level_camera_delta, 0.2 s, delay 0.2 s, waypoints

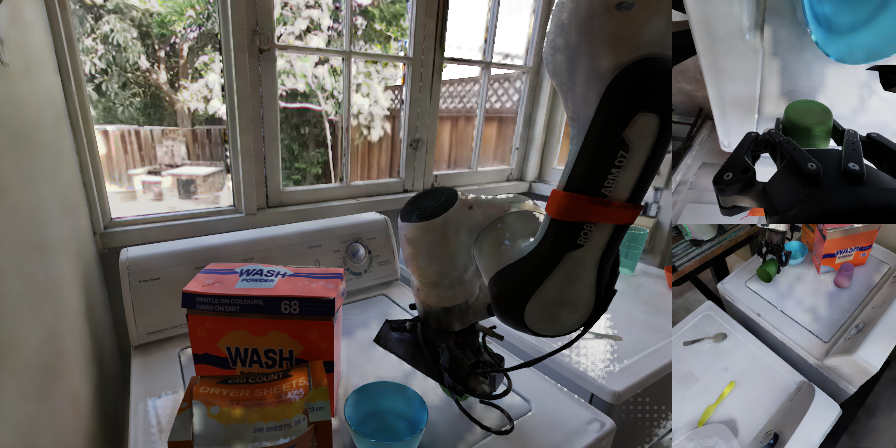R 209 416 485, 29 92 24, -65 1 76, 65. Camera 465, 0 30 95, 100 -1 0

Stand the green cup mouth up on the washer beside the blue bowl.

R492520508501498500460
